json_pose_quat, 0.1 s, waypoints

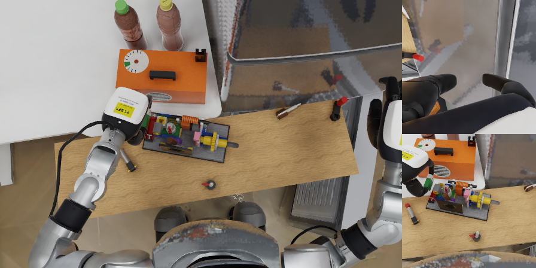R 318 -363 281, 80 -5 -60, 60 1 80, 37, tips -19 96 190, -19 147 198, -18 100 111, -38 101 108, -57 106 101. L 341 163 88, 12 -21 -97, 95 -27 17, 51, tips 10 89 194, 11 156 199, 12 102 112, 31 108 109, 49 113 101. Camera 117 22 891, 21 -1 -98, -5 -100 0
{"right": {"position": [0.318, -0.363, 0.281], "rotation": [0.332, 0.635, 0.630, 0.299], "gripper": 0.037, "thumb": [-0.019, 0.096, 0.190], "index": [-0.019, 0.147, 0.198], "middle": [-0.018, 0.100, 0.111], "ring": [-0.038, 0.101, 0.108], "little": [-0.057, 0.106, 0.101]}, "left": {"position": [0.341, 0.163, 0.088], "rotation": [0.118, 0.796, 0.593, -0.015], "gripper": 0.051, "thumb": [0.010, 0.089, 0.194], "index": [0.011, 0.156, 0.199], "middle": [0.012, 0.102, 0.112], "ring": [0.031, 0.108, 0.109], "little": [0.049, 0.113, 0.101]}}

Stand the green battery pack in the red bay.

{"right": {"position": [0.318, -0.362, 0.281], "rotation": [0.328, 0.636, 0.631, 0.298], "gripper": 0.039, "thumb": [-0.019, 0.097, 0.190], "index": [-0.019, 0.147, 0.197], "ring": [-0.038, 0.101, 0.107]}, "left": {"position": [0.337, 0.164, 0.082], "rotation": [0.115, 0.792, 0.599, -0.023], "gripper": 0.000, "index": [0.011, 0.155, 0.199]}}
